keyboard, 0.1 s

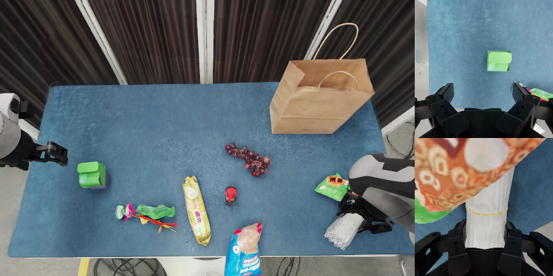R 391 828 80, -23 94 -26, 74 -1 -68, 47. L -403 617 193, 0 100 0, 99 0 11, 85. Camera 857, -2 92 38, 100 2 0

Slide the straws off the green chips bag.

R> d3 f1 x40
